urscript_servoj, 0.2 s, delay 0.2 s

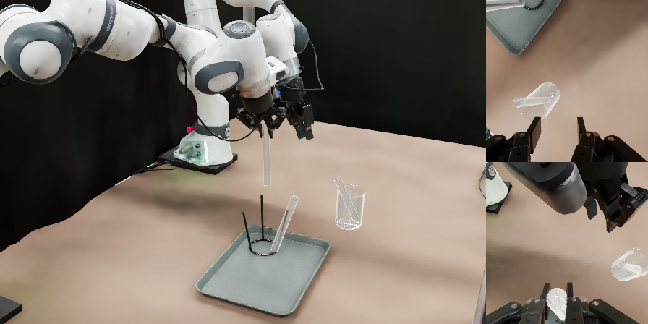R joints 44 29 17 -88 18 141 -61, 380 175 298, -5 53 -85, 97 23 9, 20. L joints -30 -20 2 -153 21 150 85, 430 332 250, 35 1 -94, -73 63 -27, 47. Camera 954 -1038 767, -43 82 -38, 88 47 0
servoj([0.7664, 0.5087, 0.2895, -1.5358, 0.3128, 2.4531, -1.0623]) # right
rq_move(196) # right
servoj([-0.5174, -0.3567, 0.0374, -2.6711, 0.3611, 2.6113, 1.4881]) # left
rq_move(120) # left

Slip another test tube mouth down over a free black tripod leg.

servoj([0.7643, 0.4802, 0.2894, -1.5920, 0.3176, 2.4923, -1.0797]) # right
rq_move(255) # right
servoj([-0.5825, -0.0509, 0.1683, -2.4001, -0.0361, 2.5923, 1.6972]) # left
rq_move(121) # left
